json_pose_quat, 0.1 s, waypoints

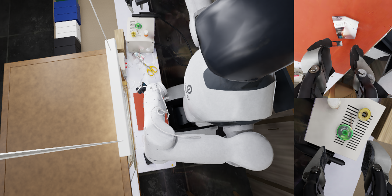R 259 -588 298, -9 38 -92, 97 23 0, 57. L 244 -59 74, 2 0 -100, -88 -47 -1, 25. Camera 318 149 1094, -4 -24 -97, -99 16 0
{"right": {"position": [0.259, -0.588, 0.298], "rotation": [0.154, -0.610, -0.768, -0.122], "gripper": 0.057}, "left": {"position": [0.244, -0.059, 0.074], "rotation": [0.003, -0.856, 0.516, -0.009], "gripper": 0.025}}

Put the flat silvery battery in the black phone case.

{"right": {"rotation": [0.156, -0.612, -0.766, -0.120], "gripper": 0.056}, "left": {"position": [0.237, -0.065, 0.072], "rotation": [0.002, -0.858, 0.513, -0.005], "gripper": 0.024}}
